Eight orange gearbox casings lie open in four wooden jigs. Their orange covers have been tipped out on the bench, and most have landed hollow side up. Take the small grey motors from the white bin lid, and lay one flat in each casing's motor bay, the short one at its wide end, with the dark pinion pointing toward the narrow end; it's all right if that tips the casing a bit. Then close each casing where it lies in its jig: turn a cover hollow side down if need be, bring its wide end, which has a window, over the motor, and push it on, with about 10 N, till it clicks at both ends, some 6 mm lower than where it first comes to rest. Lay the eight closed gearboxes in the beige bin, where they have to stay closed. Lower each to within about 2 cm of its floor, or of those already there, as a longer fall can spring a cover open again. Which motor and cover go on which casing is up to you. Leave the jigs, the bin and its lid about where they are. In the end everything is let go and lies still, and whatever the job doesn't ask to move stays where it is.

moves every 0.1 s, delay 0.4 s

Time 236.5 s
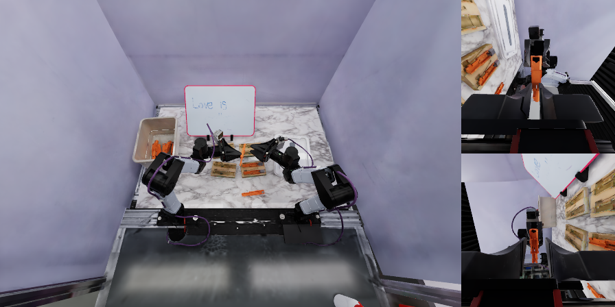C560 R527695371423504563503600498045 L510693361597503524502400501018

R500516467522466473500 L496495498
R501518467520468475500 L499498499506505503490
R503521467518470476500 L503501500510507507490
R505523465518469475500 L510506501517512513490
R505523463519467474500 L514509504522515517490
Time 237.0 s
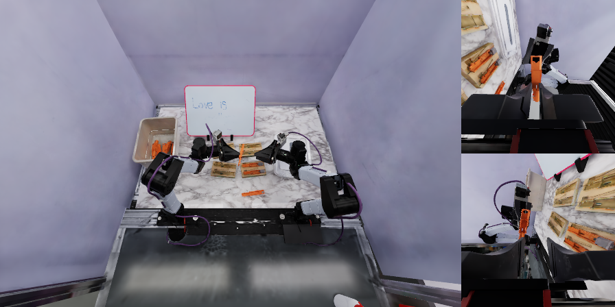C560 R531699362409516539527593524051 L509693361597503523502400502018

R505526458521463470500 L517515502525518521490
R507531456522461467500 L517522499525520524490
R512536454524459462500 L517529494524522526490
R516536455526458460500 L516534492523523527490
R518534459526459460500 L516543492524525532490
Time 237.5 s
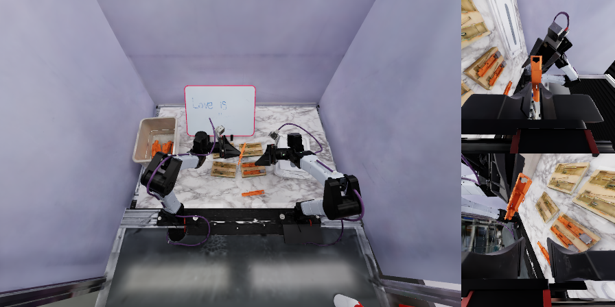C560 R532703355408535517538575554051 L510693363598508516509401489018

R520530465525462462500 L516549493527526536490
R520522476522470469500 L517551494533528540490
R518514486519477475500 L514552493536530543490
R515508493517483480500 L511553494539531546490
R513507493515484483500 L508552497540532547490
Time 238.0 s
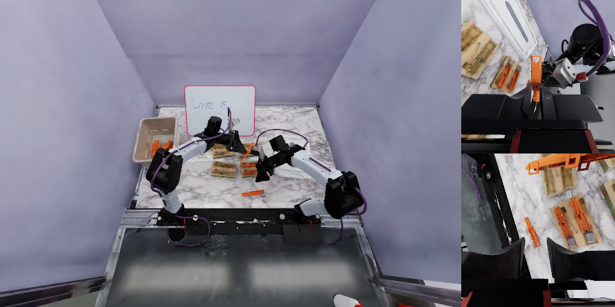C560 R532715338431571488522537590051 L519695366595532499527419448018

R511509491513485484500 L502551499538529545490
R511512490513485484500 L497549501534526541490
R511517488511487484500 L490547502525519533490
R512522488510488485500 L488542504518513525490
R510526493508492489500 L488535504511507517490
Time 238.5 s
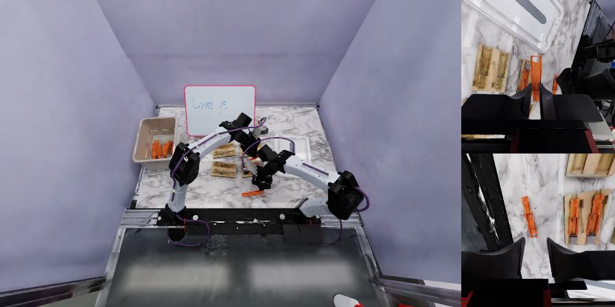C560 R535722331456589488500513599051 L533706366571571494527466410018

R506528498506495493500 L490529503507504511490
R503527501504498496500 L492524501503502508490
R500524502503499497500 L494521499502502506490
R499517502503499499500 L497514499501502505490
R498511501 L498513498501502504490
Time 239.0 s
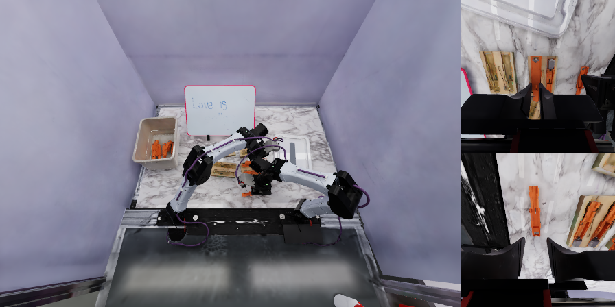C560 R537727326471595492486504599051 L534718366548588503513496401018

R500506501 L497511498500502504490
R501504500 L497511497500502504490
R502503499 L496512497500502505490
R503503498 L497511497500501505490
R503504497 L497510496499501504490
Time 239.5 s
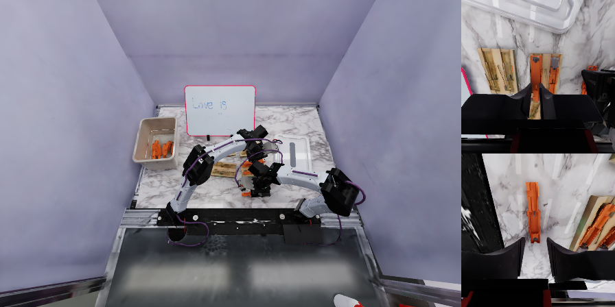C560 R538735326473596495484501599051 L533722367545589505512500401018

R503504497 L498506496499501503490
R503503498 L498501497
R502501499 L498498498
L499498499
L500498499
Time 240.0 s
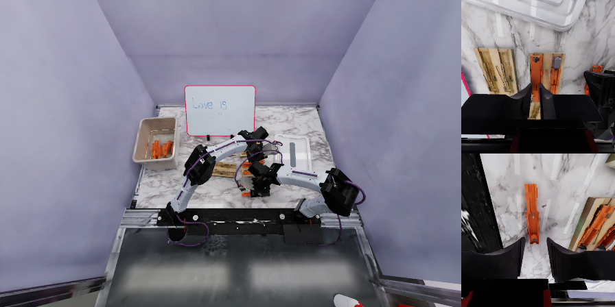C560 R537735327473596496484500599051 L533725367542590505511501401018

L500498500
L501497500
L501498501
L501498501
L501497501
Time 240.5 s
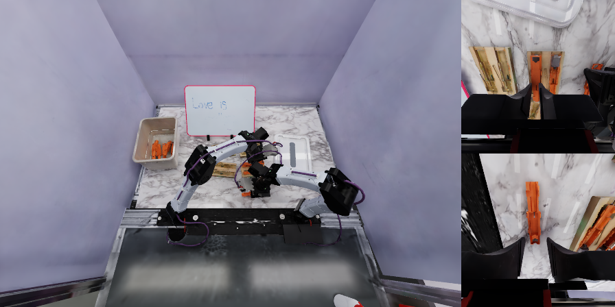C560 R538736326474597496483500599051 L532725366541591504511500401018

L501498500
L501498501
L501498501
L501498501
L501498501
L501498500
L501498500
L501498501
L501498501
L501498500
L501499500
L501500500
L500502500500499498490
L500503500
L500504499
L499503499
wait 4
L499499498
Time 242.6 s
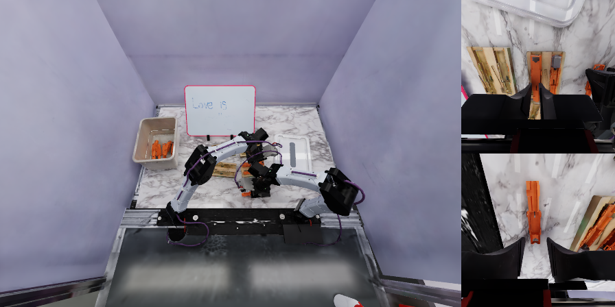C560 R538736326475597495484501599051 L532727366541591505511500401018

L500496499
L501495500
L501496500
hold
hold
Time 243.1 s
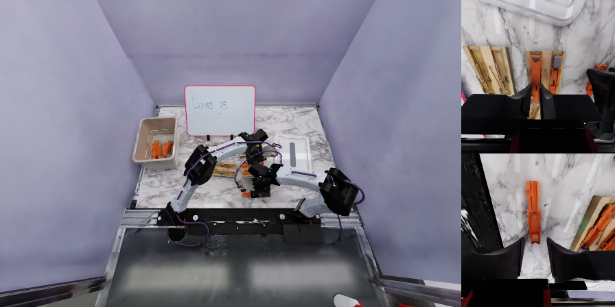C560 R538736326475597495484501599051 L532728366541591505511500401018

hold
hold
R500500500500500500480 L500502500
R500500500500500500480 L499503500
R499500500500500500469 L500504501
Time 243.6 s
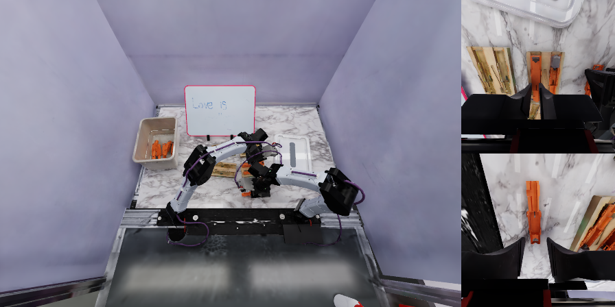C560 R538736326475597495484501599051 L532726366542590505511500401018

R499500500500500500482 L499506501500500499490
R500500500500500500472 L499508500
R500500501500500500479 L499510499
R500495501500500500479 L498510499499500501490
R500489501500500500479 L496512497498500502490
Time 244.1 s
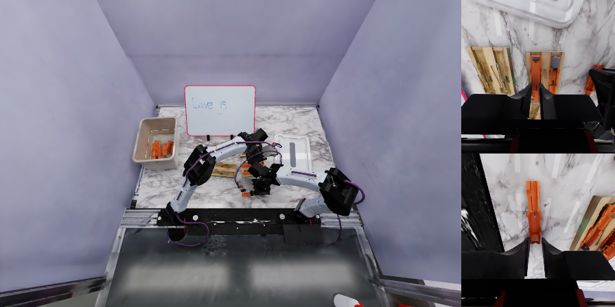C560 R538736326475597495484501599025 L532727366543590505511500401018

R500477501 L494516496497500504490
R498466502 L492520495497500505490
R495464504 L490524494496500506490
R496468504 L488528493496500507490
R499481501 L486531492495499508490
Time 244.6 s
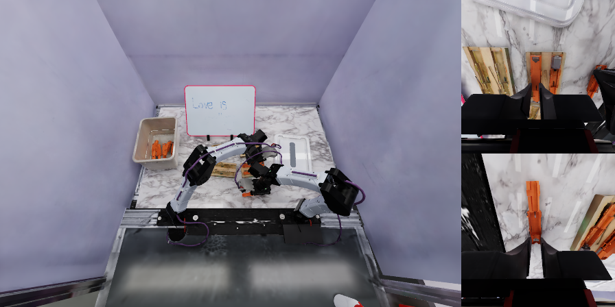C560 R539735325476597494484502599021 L532728365543590505511500401018

R500490500 L485535491494499509490
R499493501 L484535491494499509490
R496493503 L485534491494500510490
R495493504 L485534491494500510490
R494493505 L484534491494500510490
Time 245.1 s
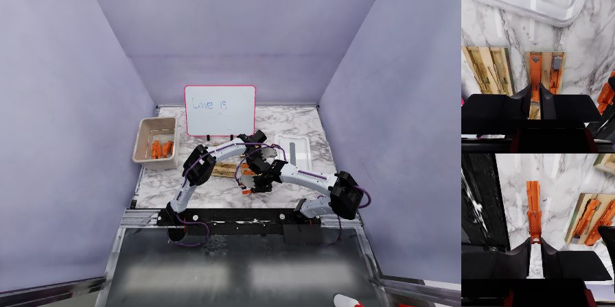C560 R539726326475597495483501599021 L532729365544590505511500401018

R494494505 L485534491494500510490
R496497503 L485534491494500510490
L485534491494500510490
L485534491494500510490
L485534491494500510490
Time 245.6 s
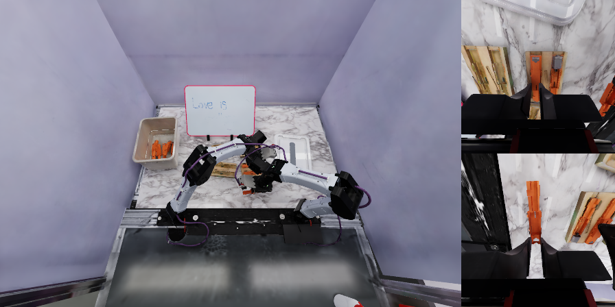C560 R538725326475597495483501599021 L532730365544590505511500401018

L485534491494500510490
L487529492495500508490
L489525493496500507490
L492519495497500505490
L495513497497500504490
L498507499498500502490
L501501500499500501490
L503497502500500499490
L505492503501500498490
L505491503
L505489503
L505482503
L504475503
L503465502
L502457502
L490453502500497499490
L477452503499493500490
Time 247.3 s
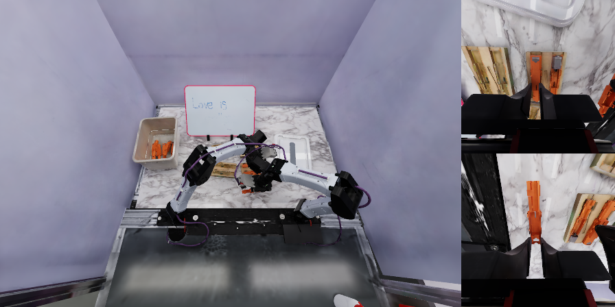C560 R538724326475597495483501599021 L532728365544590505511500401018

L452458507497485500490
L434461513497478500490
L419468517496473500490
L413473516495471501490
L414477516495471501490
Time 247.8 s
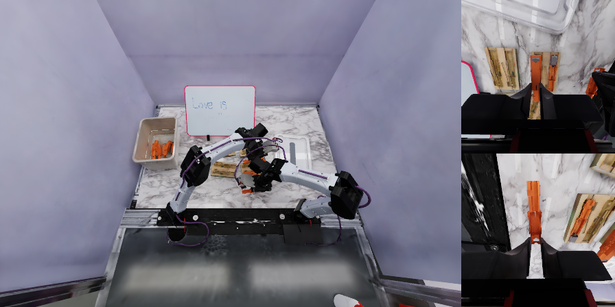C560 R538724326475597495483501599021 L531715366546588508514501401018

L415480514494471502490
L415482513493471502490
L415482512493471502490
L415482510493471501490
L415482509492472501490
